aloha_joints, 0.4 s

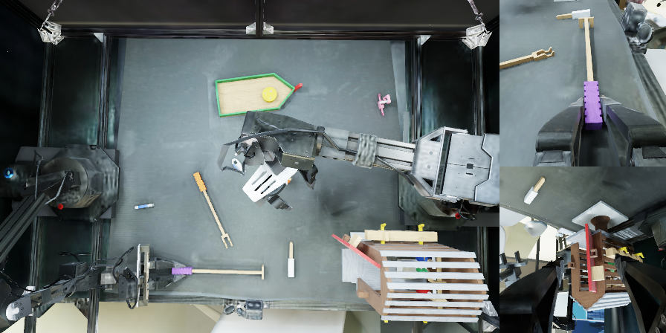R joints -11 26 -22 25 116 42, -18 -87 222, -45 -42 -79, 68 -73 0, 52. L joints -76 35 51 -78 -75 4, -228 197 16, 1 -97 -25, -100 -1 0, 16. Camera -6 -1 870, 7 2 -100, 2 -100 -2
[-1.323, 0.617, 0.894, -1.357, -1.308, 0.074, 0.26, -0.187, 0.446, -0.391, 0.437, 2.025, 0.736, 0.84]

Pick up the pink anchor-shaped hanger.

[-1.336, 0.626, 0.910, -1.361, -1.317, 0.064, 0.00, -0.187, 0.446, -0.391, 0.437, 2.025, 0.736, 0.84]
